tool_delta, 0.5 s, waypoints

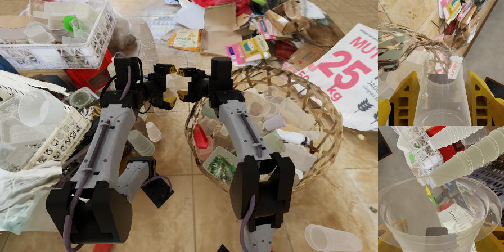R -32 441 453, -77 32 55, -3 85 -53, 58. L -56 425 424, 62 44 65, 4 -85 53, 89. Camera 860, 0 86 52, 100 0 0

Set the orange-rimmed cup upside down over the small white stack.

R501500500500500500496 L501497501501500501494
